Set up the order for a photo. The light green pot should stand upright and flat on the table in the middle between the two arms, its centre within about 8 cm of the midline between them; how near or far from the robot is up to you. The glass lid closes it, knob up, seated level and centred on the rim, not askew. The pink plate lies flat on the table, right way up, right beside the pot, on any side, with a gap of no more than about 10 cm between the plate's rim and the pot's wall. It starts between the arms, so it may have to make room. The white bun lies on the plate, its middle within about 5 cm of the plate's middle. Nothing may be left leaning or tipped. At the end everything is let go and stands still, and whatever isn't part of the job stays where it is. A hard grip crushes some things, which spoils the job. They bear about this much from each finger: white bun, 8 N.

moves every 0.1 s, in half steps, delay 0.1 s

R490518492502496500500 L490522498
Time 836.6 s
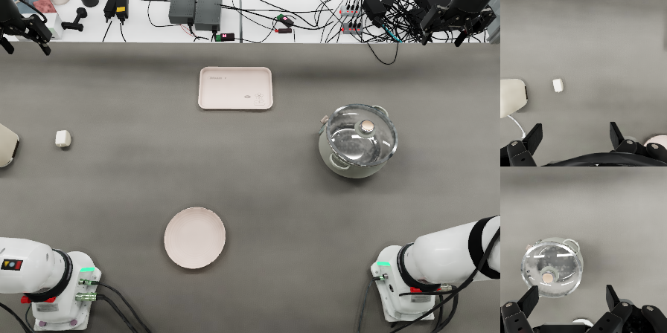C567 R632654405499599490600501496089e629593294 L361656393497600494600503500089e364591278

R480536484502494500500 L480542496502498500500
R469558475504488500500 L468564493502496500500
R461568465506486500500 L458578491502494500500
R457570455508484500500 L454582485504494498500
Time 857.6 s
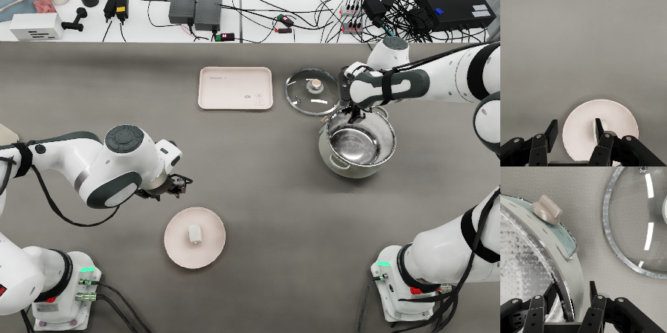C567 R601744407498600497502503600048e625604317 L443720319502600500599498515054e366591251

R504496498506500494460 L422470566
R506498498504500494468 L420470568
R504498492502500496478 L418470570502502506500
R504498492502500496478 L418470572502502506500
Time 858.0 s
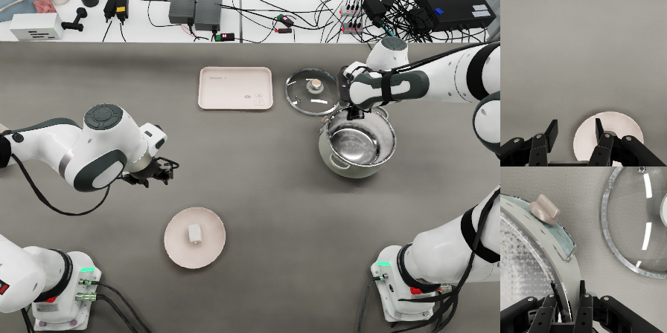C567 R601744407499600499501501600023e625604317 L434716328503600499599497515054e364591249

R504498492502500498478 L418468572502502508500
R504498492 L420468574502500508500
R504482492 L422466574500500508500
R504464492 L422466574500500508500
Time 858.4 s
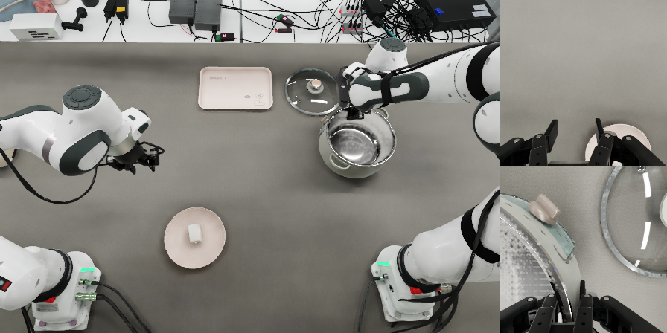C567 R601744407500600500501500600023e624604316 L424712338504600500599496515054e362591249

R504450492 L420466576500502508500
R502436494 L420466576500502508500
R502436494 L422468574498502508500
R498440498 L428474568498500510500
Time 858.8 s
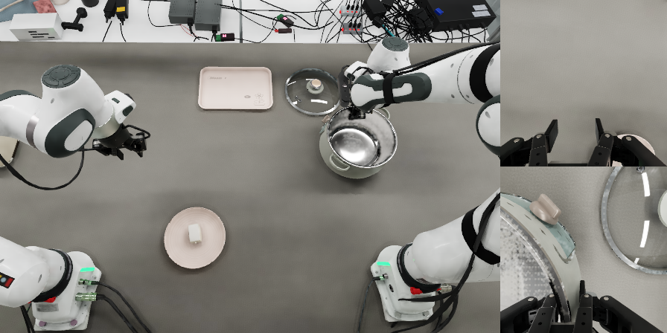C567 R602742407500600501501499600022e625603315 L415708347504600501599496515054e362591249

R498442500 L439480559498500510500
R496438506 L447488553496500510500
R496436508 L455492547496502510500
R496434508 L457496543496502510500
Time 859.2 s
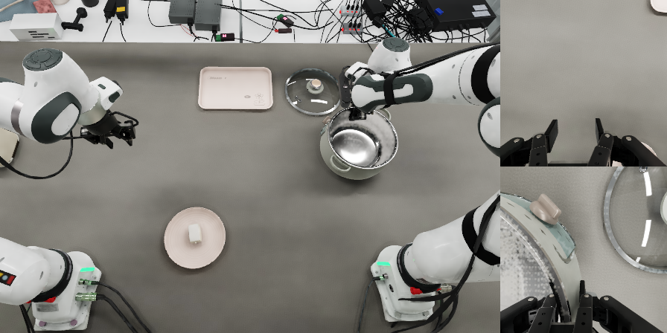C567 R603741406501600501501499600022e625602314 L408703354504600502599495515054e362591250

R496436506 L461500541496502510500
R496436506 L461502537496500510500
R496438504 L463502535494500510500
R496438504 L465502533494500510500
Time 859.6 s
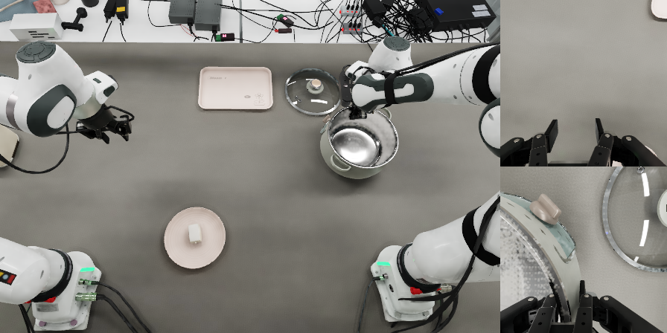C567 R603740406501600501501499600022e625602313 L405702357505600502599495515054e362591251

R496434504 L469502529494500510500
R496428504 L471504525496500512500
R496430504 L475506521496500512500
R494432504 L476506519496500510500
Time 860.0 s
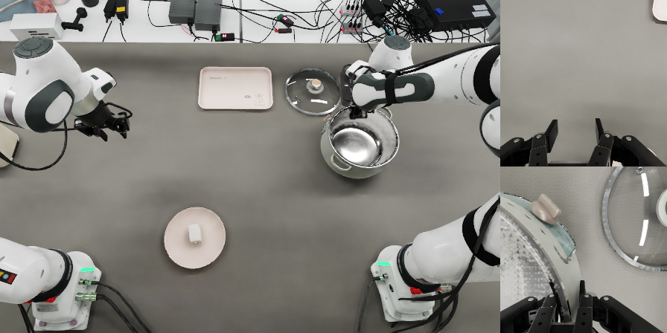C567 R603739406501600501501499600022e625601313 L404702358505600502599495515054e362591252

R494438504 L478506517496500510500
R494442504 L478506517496500510500
R492444504 L482506518496500508500
R492444504 L488506514496498506500
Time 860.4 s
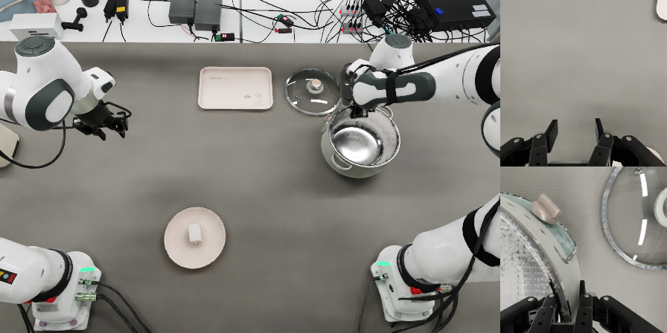C567 R603738406501600501501499600022e625601311 L402702359502600501599498514054e363590254

R492448504 L494504508
R492460500494500504490
R494482494494500504490
R500502492494498502490 L502496496
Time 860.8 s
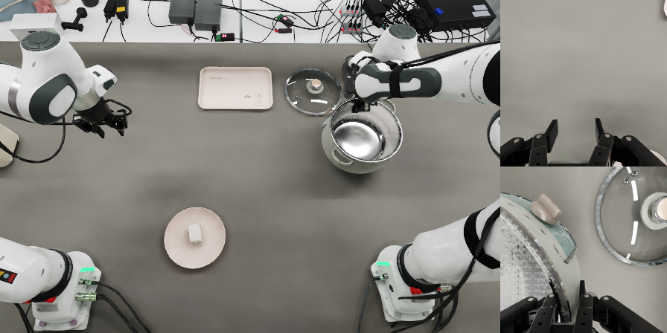C567 R602730407501600502502498600022e624599308 L401703361500600499599500514054e364590257

R504516496 L502496494
R506520498 L502496494
R504518502 L502496494
R500514504 L502496494
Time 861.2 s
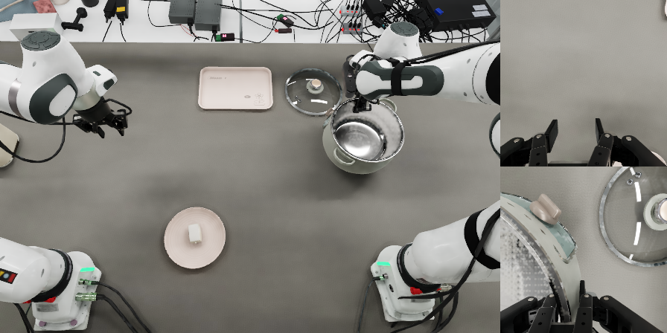C567 R602730406500600500501500600022e625599308 L401703361500600499599500515054e364590257

R496508506 L502496494
R494502508 L502496494
R494498510 L502496494
R496496508 L500498494
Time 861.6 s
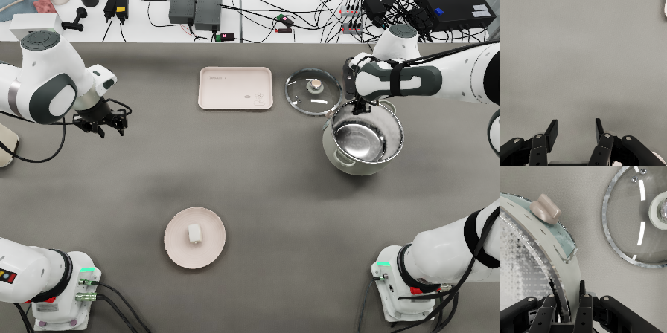C567 R602731406500600499501501600022e625599309 L401703361500600499599500515054e364590257

R500498506 L500500496
L498502496
L498504496
L498504498
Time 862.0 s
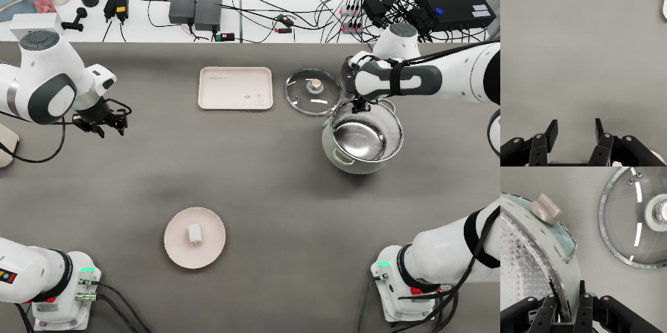C567 R602731407500600500501500600022e625599309 L401702361500600500599500515054e363590256

hold
R480500492500504500490
R458500485500508500490
R431500476500514500490
